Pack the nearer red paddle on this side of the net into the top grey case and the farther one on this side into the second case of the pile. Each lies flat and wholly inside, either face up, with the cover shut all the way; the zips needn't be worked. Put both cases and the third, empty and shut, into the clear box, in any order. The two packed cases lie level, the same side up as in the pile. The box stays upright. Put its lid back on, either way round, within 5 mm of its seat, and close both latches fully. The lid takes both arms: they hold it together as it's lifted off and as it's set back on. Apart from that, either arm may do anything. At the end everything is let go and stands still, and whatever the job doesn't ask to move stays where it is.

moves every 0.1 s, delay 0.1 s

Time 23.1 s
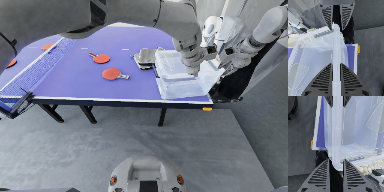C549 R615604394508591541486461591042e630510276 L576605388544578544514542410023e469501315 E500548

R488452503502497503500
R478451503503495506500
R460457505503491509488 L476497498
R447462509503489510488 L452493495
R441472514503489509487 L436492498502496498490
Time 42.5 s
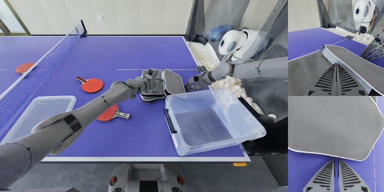C548 R580661413471584545489450586010e615549298 L533642412556547569578500437000e427583293 E500548

R498497503
R498497503
R499498502
R499498502e501503498
R499498503
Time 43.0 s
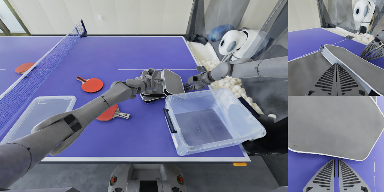C548 R580661414471584546489450586010e614549298 L533642413555547569578500437000e427583293 E500548

R499502498
R499501499
hold
hold
hold
R499500500
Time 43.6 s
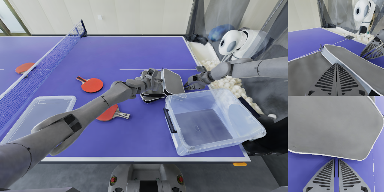C548 R579661414471584546490450586010e615549298 L533642413555547569578500437000e427583293 E500548

R498500500
R501494500501499499500
R503488501
R505479502501497499500
R506475501501496498500
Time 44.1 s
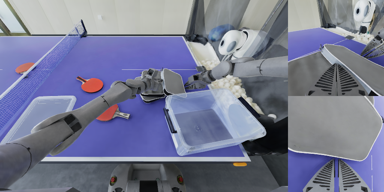C548 R580657413471584546487449585010e616547296 L533642413555547569578500437000e427583293 E500548

R506470501502496498500
R505467502502495497500 L499500500
R504467500503496498513
R503468498503497499513 L499500500
R501470496502499501520 L499501500
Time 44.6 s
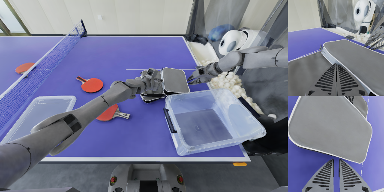C548 R582644413471584546480447583018e620540294 L533642413555547569578500437000e427583293 E500548

R499470497502500503514 L498501500
R496471496502502504519e511497484
R494472495501503505513e511498483 L498500500
R492477493500505506518
R490476494499506507512 L498500500
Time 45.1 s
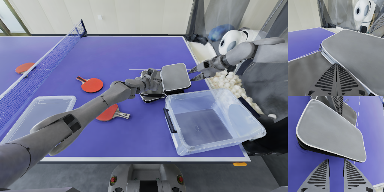C548 R580631410467581549484444582047e626537287 L532642413555547569578500437000e427583293 E500548

R485473496499508508514
R483474497499509509509 L498500499
R486474498500504506507
R490474500501500503500 L499500500
R485471503503496501500 L496500500
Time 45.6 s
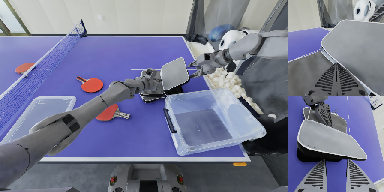C548 R572618407462577551498444583065e628534283 L532642413556547569578500437000e426583292 E500548

R479468506506493500500 L492501501
R473468508509487494494 L490502501
R471471509511482489494 L490502501
R472477511511478486495 L484495501
R477484512511477484500 L477489501
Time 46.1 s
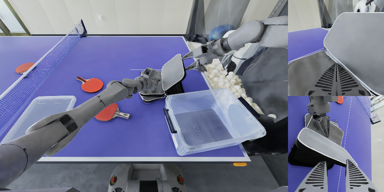C548 R561605410458575552475436572059e627531285 L528640413556546569578500437000e423582291 E500548

R483492512509479485500 L468477497
R486497512507480486500 L463468492
R488500513507481487500 L466468491
R488502512507481487500 L470475491
R489504510506481487494 L479485493e486497490
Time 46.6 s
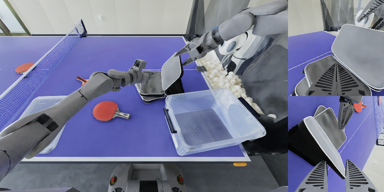C548 R553602415459577548437438546058e620527295 L515625411556546569578499437000e412578287 E500548

R489505510506481487494 L486493496e493500493
R491507508506481487490e482503520 L494502496
R493509506506482487493e483504517 L496503499
R496513503504485490492 L497504499
R496509503504488492500 L497504499
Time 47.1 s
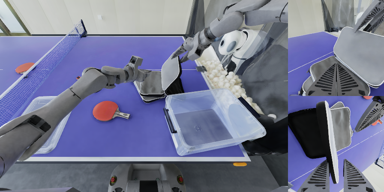C548 R549605419462581545414452515043e612527304 L511620409556546569578500437000e408576285 E500548

R497504503503492495500 L497504499
R498502502502495497500 L497504500
R500501502 L498502500
L499502500
R501501501500501500460
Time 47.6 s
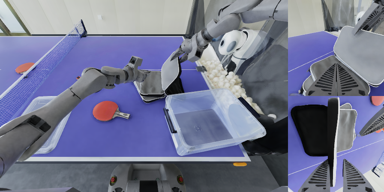C548 R548607419463582544410458503040e609526307 L511621409556547569578500437000e408577285 E500548

R501501501500501500460
R501500502500500500480
R501500501500500500482
R500501500500500500482
R500501500500500500482
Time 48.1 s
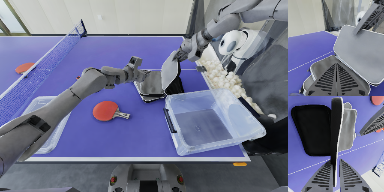C548 R548607420463582544410458503019e609526307 L511621409555547569578500437000e408576284 E500548

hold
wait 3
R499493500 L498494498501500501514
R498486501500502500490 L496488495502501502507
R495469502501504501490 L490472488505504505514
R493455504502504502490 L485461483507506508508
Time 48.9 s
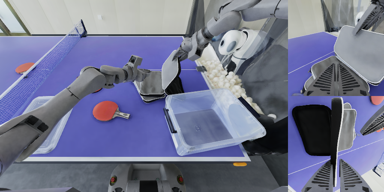C548 R548604419465582544409458505019e609525307 L510617407555546569577503436008e406575283 E500548

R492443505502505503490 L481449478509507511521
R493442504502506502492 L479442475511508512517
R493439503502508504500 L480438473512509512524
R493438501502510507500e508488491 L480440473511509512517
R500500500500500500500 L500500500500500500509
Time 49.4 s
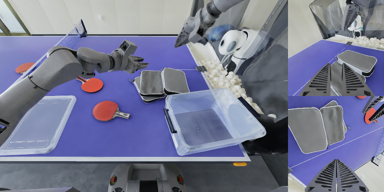C548 R545578420466580550413453515000e611517305 L501591395556545569565527429039e393562278 E500548

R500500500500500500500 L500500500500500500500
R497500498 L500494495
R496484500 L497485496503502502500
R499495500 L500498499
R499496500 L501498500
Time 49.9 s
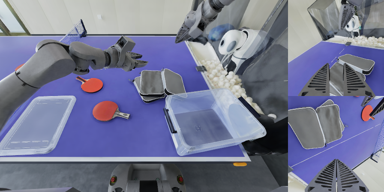C549 R545576420466579550414453517000e611517304 L501588393557545569563530429044e391558277 E500548

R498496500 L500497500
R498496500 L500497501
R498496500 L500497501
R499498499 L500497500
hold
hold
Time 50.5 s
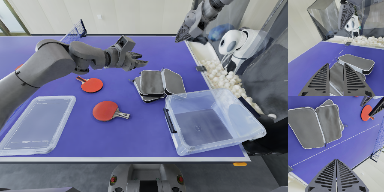C549 R544575420466579550414452517000e612517304 L501588393557545569563530429044e391558277 E500548

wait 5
R503505499499502501500 L504506502499499499511
R507510498498504502500 L507511504498498498511
R516526496494509505514 L515526509496497496489
R523540494490513507506 L521537513494495495485
R532555492487518509506 L530547516493494492470
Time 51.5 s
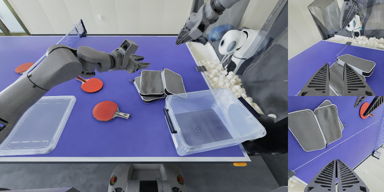C549 R548580420466580550418448526004e614519302 L505595396556545569566525430040e395563279 E500548

R537561491486521510500 L534552519492494491480
R540566490485523510505 L535554518491494491476
R540565490486524509505 L534551519492493492488
R540566490487524509505e507532489 L530543515494494493500e538528507
R539566489489524509500e507534488 L526536512494496494500e533522504
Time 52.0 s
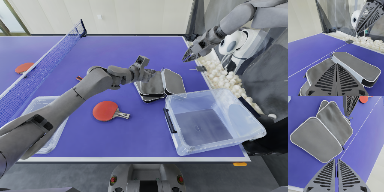C549 R565607418468584543445446564007e618530298 L519619406554546570576508436000e411577286 E500548

R539569486492524509500 L519525506495498495500
R537564486495523509500 L512516504497498497500
R531552488497518508500 L506508501
R526545488499515506500 L502504499
R517531491500510504500 L500503499
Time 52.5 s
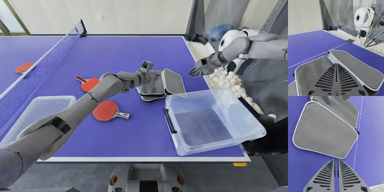C549 R582633414471583547482447583009e622542291 L525628409555547569579500438000e420583288 E500548

R511523491500506503500 L500503499
R505512495 L500502499
R503507496 L500502499
R501504497 L500502499
R501504498 L500502499
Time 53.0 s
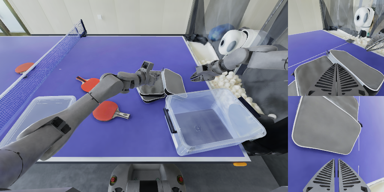C549 R586640413472582550490446584009e624545288 L526628409555547570579500438000e420583288 E500548

R501504498
R500503498
R499502498
R499501499
R498501499
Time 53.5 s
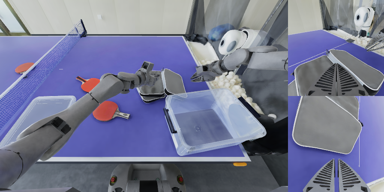C549 R586640412472582550491446584009e624545288 L526629409555547569579500438000e420583288 E500548

hold
hold
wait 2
R500507500 L501504502
R499514501499500499500 L502509504
R497529502 L506516508
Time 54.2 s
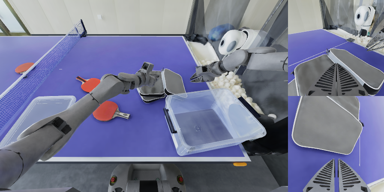C549 R586642413472582549490446584009e623546288 L525631409554548569579500439000e421583288 E500548

R495540503 L509522512
R495541500 L512520510
R494535499499499499500 L514514508502500499500
R493522499 L513506504
R491513499 L510502502
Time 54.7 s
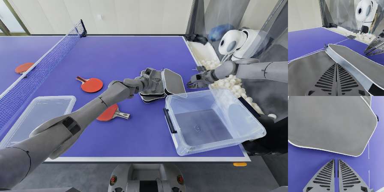C549 R584658414473583549490447584009e618553293 L530642413554547570579500439000e426585290 E500548

R491505500 L505498502
R491501500 L502496502
R490500500 L501495502
R491499501 L501495502
R495498502 L501495502
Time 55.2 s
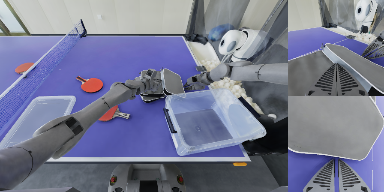C549 R579661413473583548489448585009e616554294 L531643413554547570579500439000e428585291 E500548

R498497502 L501495501
R499497502 L501496501
R499497502e499504499 L501497501
R499497502 L500497500
hold
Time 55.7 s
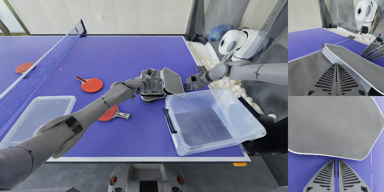C549 R578661414473583549490447584009e616554294 L531642413554546570579501439000e428585291 E500548

hold
R500498501
R500498501
R500498501
hold
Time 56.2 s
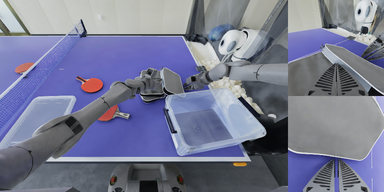C549 R578661414473583548489447584009e616555294 L531641414554546570579501439000e428585291 E500548

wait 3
R499499500
hold
R501493500500499500500
R503487500500498499500
R505477502501497498500
R506472502502496498500
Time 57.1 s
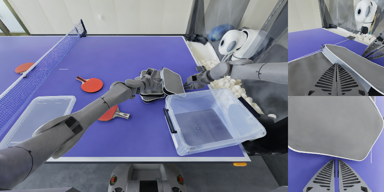C549 R579658413473584547487448584009e617553293 L531642413554546570579500439000e428585291 E500548

R505468502502495498500
R505467501502495497500 L499500500
R504467499503496498515
R503469496503496499515 L498500500
R501471495502498501522
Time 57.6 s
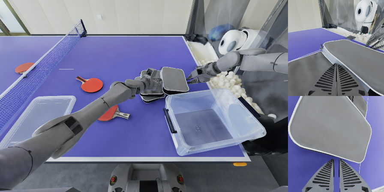C549 R581643413473583548478446581019e621547290 L531642413554546570579500439000e428585291 E500548

R499471495503500503515 L498499500
R496471495503502505519 L498498501
R493470496502504506513 L498498501
R490471497501505507517 L498499501
R488472496500505507511e506499488 L498498501
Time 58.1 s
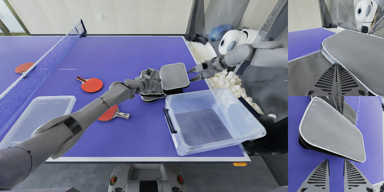C549 R578630410468580551483442580049e626543284 L530642413554546570579500438000e427585290 E500548

R485474496500506508514e505500489 L498498501
R485483492498508509509 L497498501
R489480496500503505505 L497499501
R493475501503496501500 L498498501
R485471504506491498500 L495498502
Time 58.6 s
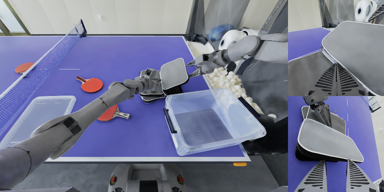C549 R571618409462575554494440580065e629542280 L530642413555547570579500438000e427585290 E500548

R477467507509489496500 L492498502
R470468509511482490494 L491499502
R468470510513477484494 L491499502
R473480513512477483495 L484492502
R479489515510479484500 L477485502
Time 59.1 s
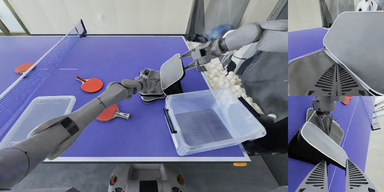C549 R559605412459573555462432562058e627539285 L527641413555546570579500438000e424584289 E500548

R484497515508481485500 L468473498
R484499515507481485500 L464464493
R485501515507481485500 L467464492
R485502515507481486500 L471471492
R488505511506481486488 L480481494
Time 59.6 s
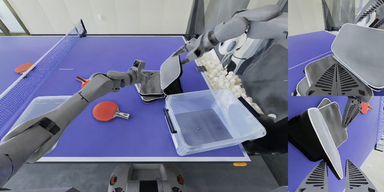C549 R551604419460576551427440533057e619536297 L514626411555546570579499438000e413580285 E500548

R492507508506482486488 L486489497e493500493
R494507506505485488490e484501515 L492496499e499502496
R495506505504488491500e486502512 L497501499
R495507501502492495500
R497504500501496497500
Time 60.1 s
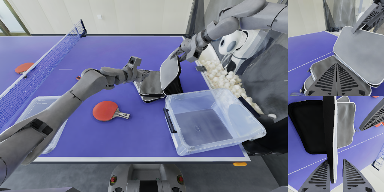C549 R547607422463579549411455506040e611535305 L509621409555546570579500438000e409579282 E500548

R500502501
hold
R501500501500500500460
R501500500500500500460
R501500501500500499479
